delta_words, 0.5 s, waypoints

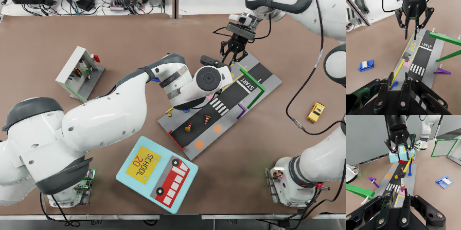R 245 840 561, -40 65 -64, -83 4 56, 30. L 139 821 431, 13 90 43, 90 8 -43, 36. Camera 1045, -1 94 34, 100 1 0

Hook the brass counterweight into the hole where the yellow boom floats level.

R left 14 down 50 near 3 tipnear 8 ccw 4 tipleft 8 close 1 L left 18 up 7 near 14 tipnear 6 cw 12 tipleft 1 open 1
